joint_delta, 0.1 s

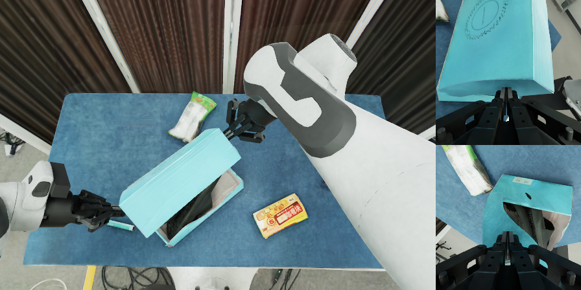R joints 14 16 -2 -113 42 116 -16, 539 -8 228, -19 56 -81, -67 -67 -31, 1. L joints 24 -26 2 -162 -47 111 42, 321 236 230, 11 -71 -70, -59 -61 52, 1. Camera 256 -8 868, 36 4 -93, 9 -100 -1

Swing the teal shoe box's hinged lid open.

R501552522606523460520499 L511515511575536483492499
